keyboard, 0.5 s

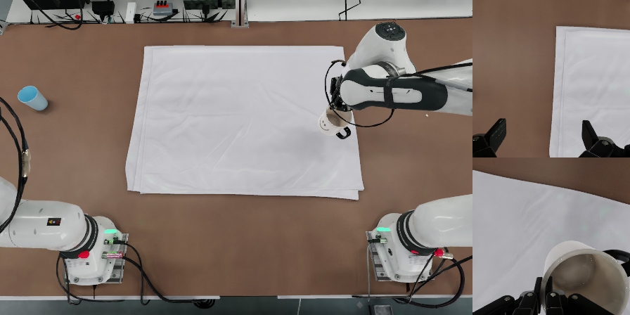R 331 863 527, -7 100 3, 23 5 -97, 8. L -479 600 712, 8 100 3, 100 -8 1, 89. Camera 1035, -1 93 36, 100 1 0

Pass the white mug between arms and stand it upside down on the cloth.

R> a45 r25 w34 i17 q17 j13 x8 L> d125 f56 s21 k10 q9 l21 x31
